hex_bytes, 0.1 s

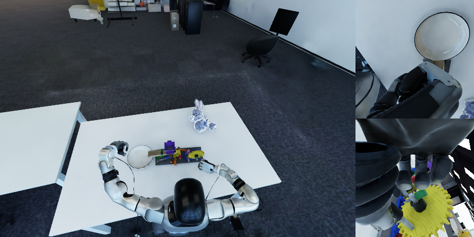R 182 935 429, -7 71 70, 100 1 9, 28, tips 6 -76 135, 6 -117 133, 13 -77 86, 27 -80 86, 39 -82 70. L -289 782 424, 34 94 -7, 1 7 100, 15, tips 9 78 132, 5 106 131, 10 78 86, 25 81 82, 38 84 71. Camera 1011, 1 75 66, 100 -2 0

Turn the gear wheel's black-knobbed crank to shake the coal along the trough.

7F2803820800800800B30800800800800800800800800800800800800800800800800800800800800800C74800800800800800800800800800800800800800800800
